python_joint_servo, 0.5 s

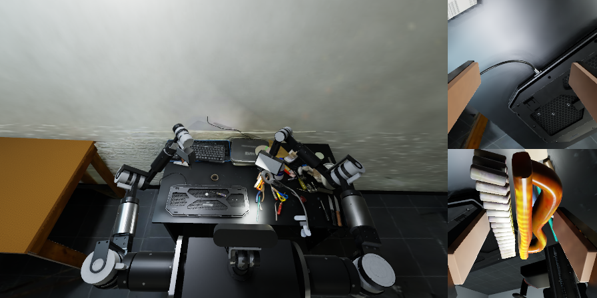R joints -6 81 22 -57 96 107 83, 502 -170 126, -32 20 -93, -53 -85 0, 44. L joints 0 82 135 72 108 132 -16, 570 277 161, 0 0 -100, -64 -76 0, 59. Camera -112 61 1129, 64 0 -77, 2 -100 2
right.servo_j([-0.111, 1.418, 0.376, -0.993, 1.674, 1.874, 1.449])
right.gripper.move(0.044)
left.servo_j([0.002, 1.423, 2.354, 1.249, 1.877, 2.306, -0.284])
left.gripper.move(0.059)

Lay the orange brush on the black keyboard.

right.servo_j([-0.207, 1.605, 0.383, -0.850, 1.647, 1.727, 1.688])
right.gripper.move(0.000)
left.gripper.move(0.060)
